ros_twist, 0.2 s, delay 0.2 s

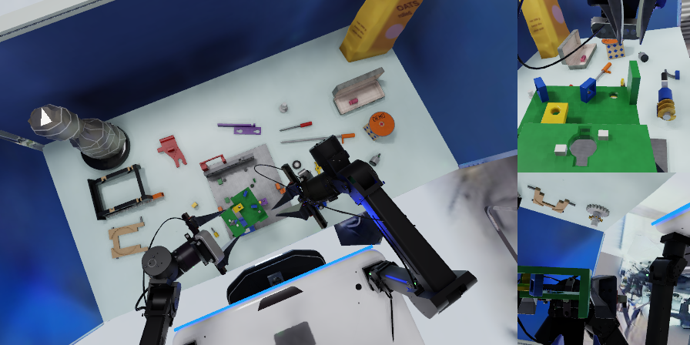R 287 -85 233, -8 86 -51, -95 -21 -21, 16. L 300 37 204, 25 -94 -22, -96 -21 -19, 68. Camera 284 -35 968, 14 -6 -99, -37 -93 0

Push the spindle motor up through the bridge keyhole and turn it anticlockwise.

right_twist: {linear: {x: 0.001, y: 0.000, z: 0.001}, angular: {x: 0.01, y: -0.03, z: 0.00}}
right_gripper: {position: 0.017}
left_twist: {linear: {x: 0.000, y: 0.000, z: 0.000}, angular: {x: 0.00, y: 0.00, z: 0.00}}
left_gripper: {position: 0.027}
